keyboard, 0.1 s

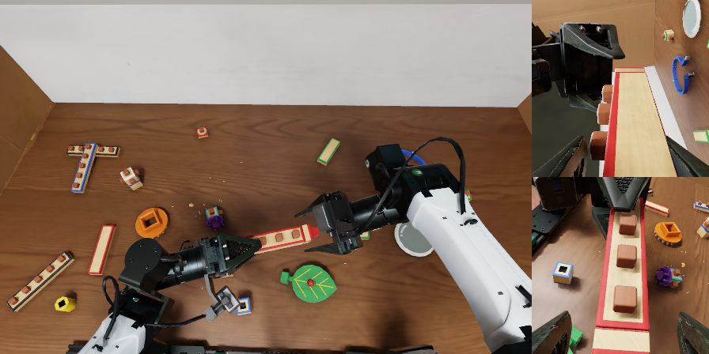R 66 529 177, -88 47 -12, -24 -21 95, 62. L -32 538 152, 96 3 26, -7 99 13, 43. Camera 754, -2 87 49, 100 2 0

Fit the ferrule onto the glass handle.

R> a3 f1 s1 L> x43
